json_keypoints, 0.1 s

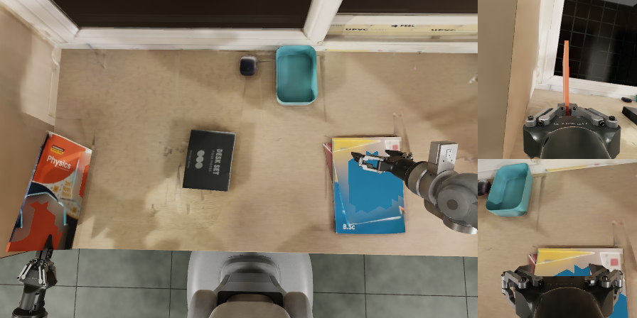R 420 -315 79, 43 26 -87, 10 -97 -23, 101. L 179 521 121, 99 -14 -4, -13 -98 17, 6. Camera 293 4 905, 12 4 -99, 2 -100 -4
{"right": {"points": [368.7, -345.6, 183.0, 414.0, -256.5, 93.1, 426.6, -373.3, 64.9]}, "left": {"points": [60.6, 537.0, 126.5, 177.7, 508.0, 123.6, 181.0, 533.2, 119.3]}}

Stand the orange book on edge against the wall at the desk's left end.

{"right": {"points": [374.2, -340.9, 178.8, 418.8, -256.1, 84.5, 430.2, -374.5, 61.3]}, "left": {"points": [56.3, 553.4, 117.1, 175.4, 536.2, 114.2, 176.5, 555.9, 111.4]}}
